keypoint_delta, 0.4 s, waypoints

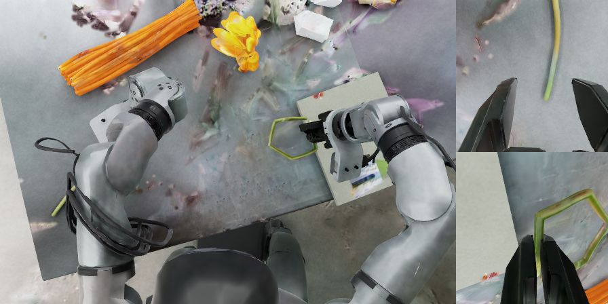R 153 807 140, -34 94 2, -92 -32 -22, 3. L -169 805 143, -28 93 -24, -50 7 87, 46. Camera 871, -1 99 13, 100 1 0

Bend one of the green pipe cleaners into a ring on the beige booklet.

R552510499495497521503499532 L498509504474487511475495501
